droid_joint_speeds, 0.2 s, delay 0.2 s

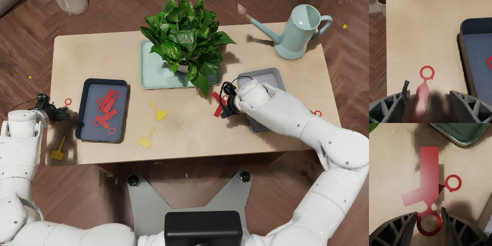R joints -3 -48 -21 -85 93 48 -5, 498 -148 65, 23 20 -95, 65 -76 0, 28. L joints 54 -21 -42 -63 -59 34 -23, 506 519 71, 57 -8 -81, -15 -99 0, 48. Camera 74 30 1177, 31 0 -95, -1 -100 0

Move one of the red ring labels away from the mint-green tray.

[-0.24, -0.16, 0.25, -0.75, 2.01, -1.16, -2.44, 0.80, 0.00, 0.00, 0.00, 0.00, 0.00, 0.00, 0.00, 0.42]
